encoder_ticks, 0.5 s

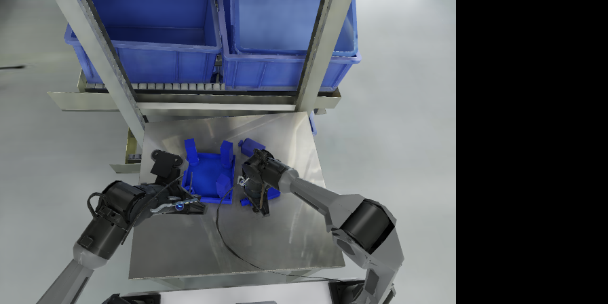R joints 42 112 -82 0 64 115, 288 -47 33, 0 1 -100, 96 27 0, 59. L joints -32 70 -68 -6 65 -6, 238 125 212, 36 -33 -87, 44 89 -16, 27. Camera -7 32 849, 49 -1 -87, -6 -100 -2
2523,3317,1119,2051,2779,3351,59,1689,2839,1277,1982,2786,1979,27

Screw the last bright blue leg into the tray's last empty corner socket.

2524,3333,1138,2051,2738,3353,61,1689,2839,1277,1982,2786,1979,27
